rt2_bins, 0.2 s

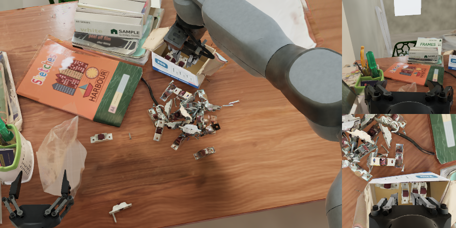R 697 -122 27, 12 3 -99, 66 74 11, 31. L 416 226 146, 95 -12 -27, -14 -99 -4, 89. Camera 117 11 1006, 41 -7 -91, -17 -98 0

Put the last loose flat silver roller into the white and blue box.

0 129 128 130 128 128 128 169 128 128 128 128 128 128 0
